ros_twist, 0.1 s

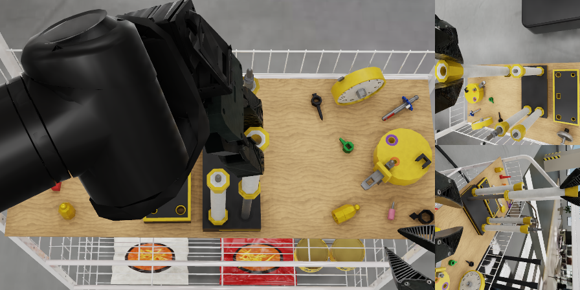R 425 -193 186, 60 72 -34, 77 -64 0, 27. L 501 -9 325, 1 -39 -92, 100 1 0, 20. Camera 238 30 1025, 35 0 -94, 1 -100 0

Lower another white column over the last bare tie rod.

right_twist: {linear: {x: 0.000, y: 0.000, z: 0.000}, angular: {x: 0.00, y: 0.00, z: 0.00}}
right_gripper: {position: 0.026}
left_twist: {linear: {x: 0.003, y: 0.001, z: -0.022}, angular: {x: 0.00, y: 0.00, z: 0.00}}
left_gripper: {position: 0.016}
